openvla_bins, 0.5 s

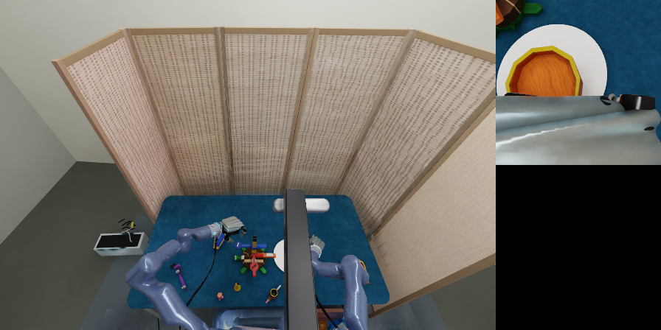R 339 479 1245, -53 48 70, 50 -49 71, 3, tips -30 91 125, -28 118 126, -28 83 92, -42 84 79, -72 97 93. L -59 374 1083, 21 92 34, 79 -37 49, 42, tips 18 77 125, 15 140 128, 15 85 84, 29 85 71, 58 99 87. Camera 1302, 0 -70 -72

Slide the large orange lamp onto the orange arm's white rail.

81 132 113 127 114 114 0 128 128 128 128 128 128 128 128 128 128 128 128 128 128 128 128 128 128 128 128 128 133 128 128 128 128 128 128 128 128 128 128 128 128 128 128 128
